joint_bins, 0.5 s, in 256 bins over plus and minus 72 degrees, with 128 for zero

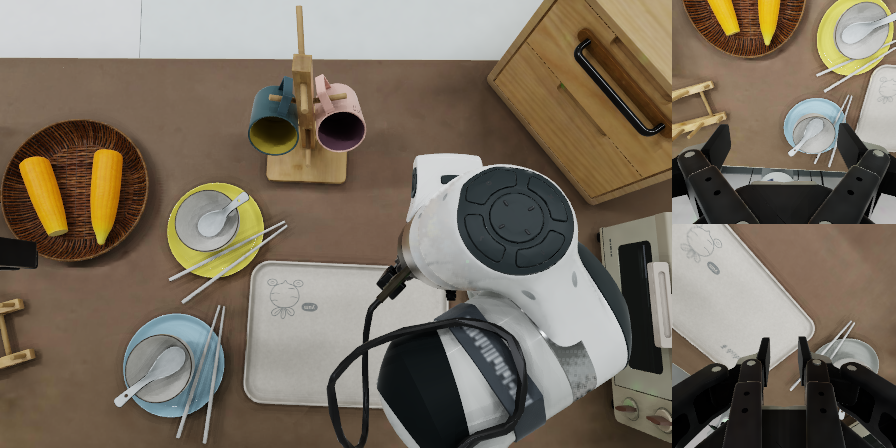R joints 14 5 14 -95 -3 100 -14, 522 -104 286, 0 1 -100, 71 -71 -1, 26. L joints 1 -7 -3 -99 -1 91 -3, 512 389 367, 0 0 -100, 5 -100 0, 88. Camera 473 10 904, 15 -2 -99, -1 -100 2

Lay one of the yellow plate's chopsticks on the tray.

140 148 138 136 115 142 101 75 128 128 128 128 128 128 128 255
